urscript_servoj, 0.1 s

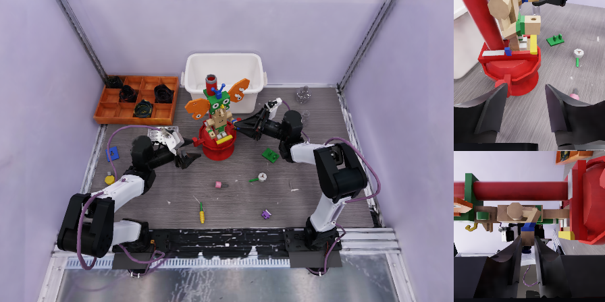R joints 15 102 47 55 -49 89, 366 -42 213, 42 91 1, 1 1 -100, 18. L joints -12 73 24 38 48 12, 300 119 162, 49 -86 -11, -87 -49 -8, 57. Camera -171 7 968, 49 -1 -87, -1 -100 0
servoj([0.2594, 1.7858, 0.8217, 0.9588, -0.8575, 1.5572]) # right
rq_move(202) # right
servoj([-0.2052, 1.2674, 0.4186, 0.6662, 0.8388, 0.2155]) # left
rq_move(86) # left

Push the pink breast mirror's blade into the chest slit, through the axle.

rq_move(255) # right
servoj([-0.3270, 1.2425, 0.5025, -0.0074, 0.7696, 0.6459]) # left
rq_move(84) # left
